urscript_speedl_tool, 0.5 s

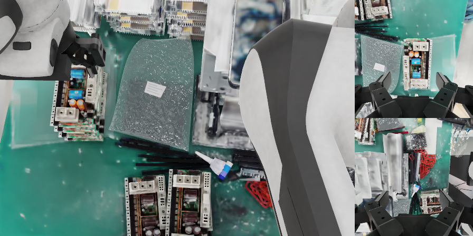R 184 553 204, 1 100 0, -11 0 -99, 85. L -177 665 317, 1 100 0, -100 1 3, 75. Camera 874, 0 94 33, 100 0 0

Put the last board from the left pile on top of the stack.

halt
